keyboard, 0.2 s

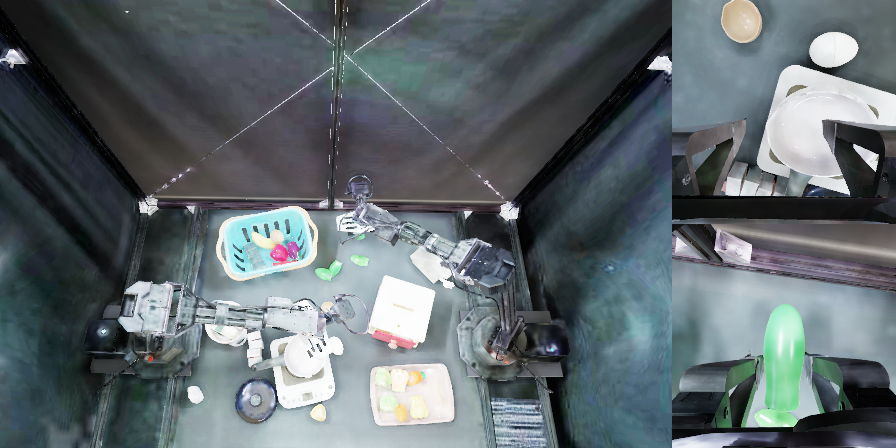R 112 1183 523, -3 96 28, 99 -1 14, 31. L -31 1140 193, 0 100 7, 48 6 -88, 61. Camera 1252, 3 91 41, 100 -4 0

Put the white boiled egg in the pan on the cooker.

R> x14 L> d2 f4 s3 e1
